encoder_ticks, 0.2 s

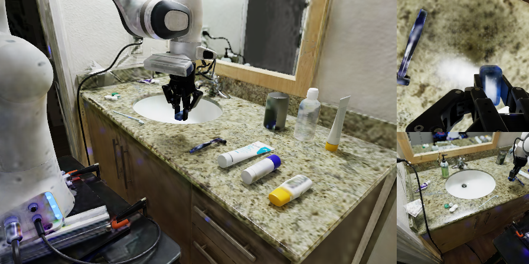R joints 6 -6 -11 -148 -1 139 -17, 419 -32 69, -3 2 -100, -22 98 3, 26. Camera -98 -579 373, 66 61 -43, 68 -73 2
2115,1982,1926,368,2034,3629,1852,26

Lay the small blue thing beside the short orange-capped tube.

2079,1974,1892,370,2003,3638,1818,0
